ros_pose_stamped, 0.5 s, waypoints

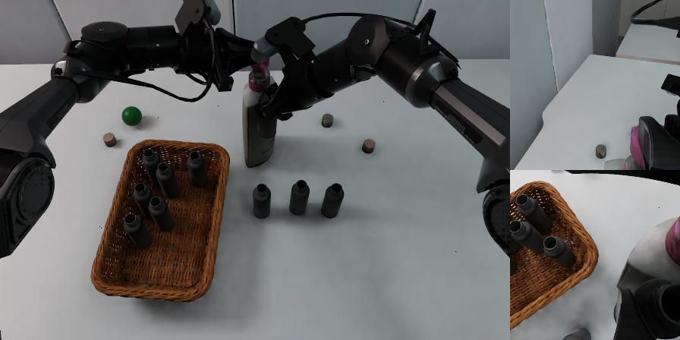R 455 -14 199, 30 57 -77, 75 -63 -18, 30. L 501 8 266, 33 -90 -28, -94 -34 1, 9. Camera 3 2 696, 55 1 -84, 0 -100 -1
right_pose: {position: {x: 0.4555, y: -0.0145, z: 0.1987}, orientation: {x: -0.864, y: -0.369, z: -0.264, w: 0.216}}
right_gripper: {position: 0.0301}
left_pose: {position: {x: 0.5008, y: 0.0081, z: 0.2663}, orientation: {x: 0.658, y: -0.457, z: 0.489, w: 0.347}}
left_gripper: {position: 0.0088}

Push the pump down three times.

right_gripper: {position: 0.0196}
left_pose: {position: {x: 0.5026, y: 0.0106, z: 0.2152}, orientation: {x: 0.680, y: -0.451, z: 0.462, w: 0.347}}
left_gripper: {position: 0.0086}
